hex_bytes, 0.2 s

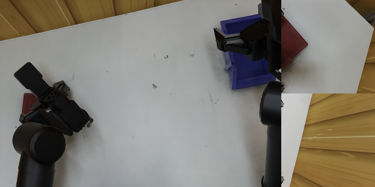R 207 732 309, -40 59 70, 87 1 49, 107. L -275 938 155, -53 81 24, 65 21 73, 107. Camera 954, 0 98 19, 100 0 0

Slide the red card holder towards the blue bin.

8008008008008008000007A078E7CE8158557EA000
